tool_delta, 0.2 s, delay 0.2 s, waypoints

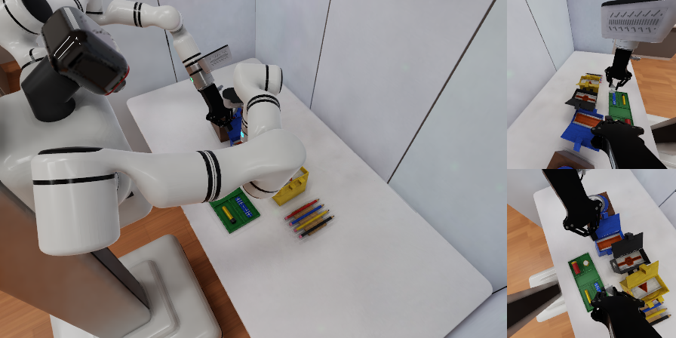R -17 703 540, -10 99 11, 98 8 15, 21. L -74 681 672, 44 78 -45, -72 0 -69, 0. Camera 847, 0 80 61, 100 0 0

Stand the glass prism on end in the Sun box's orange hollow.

R499538465503495498479 L522488519500501500500
